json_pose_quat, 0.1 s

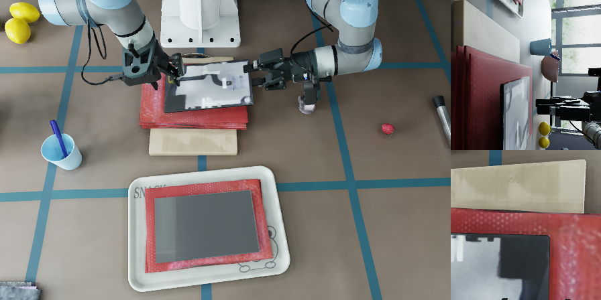R 325 -94 85, 0 25 -97, -2 -97 -25, 60. L 328 124 117, -2 -96 -28, -1 -28 96, 60. Camera 850 2 799, -41 7 -91, 6 100 5
{"right": {"position": [0.325, -0.094, 0.085], "rotation": [0.125, -0.992, 0.009, -0.001], "gripper": 0.060}, "left": {"position": [0.328, 0.124, 0.117], "rotation": [0.601, 0.799, -0.011, -0.006], "gripper": 0.060}}

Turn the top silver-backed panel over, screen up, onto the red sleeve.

{"right": {"position": [0.325, -0.116, 0.091], "rotation": [0.151, -0.988, 0.009, -0.001]}, "left": {"position": [0.329, 0.128, 0.121], "rotation": [0.603, 0.798, -0.008, -0.004], "gripper": 0.019}}
